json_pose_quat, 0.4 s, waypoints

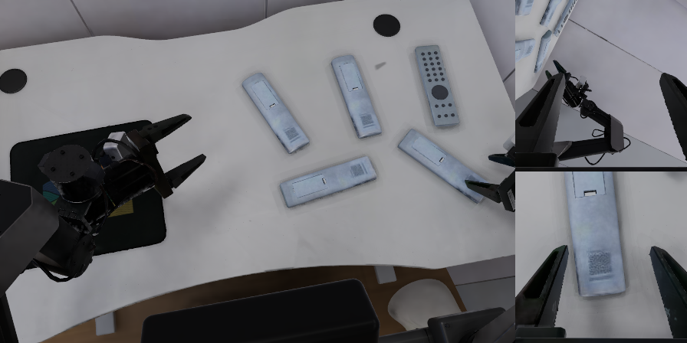R 283 -440 52, 53 38 -76, 56 -83 -2, 66. L 376 63 159, 47 -87 -15, 49 12 86, 75. Camera 102 -1 778, 32 -5 -95, -15 -99 0
{"right": {"position": [0.283, -0.440, 0.052], "rotation": [0.111, -0.898, -0.272, -0.328], "gripper": 0.066}, "left": {"position": [0.376, 0.063, 0.159], "rotation": [0.650, 0.664, 0.369, -0.004], "gripper": 0.075}}

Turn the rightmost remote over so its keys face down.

{"right": {"position": [0.376, -0.426, 0.055], "rotation": [0.025, -0.938, -0.055, -0.341]}, "left": {"rotation": [0.650, 0.665, 0.369, -0.003]}}
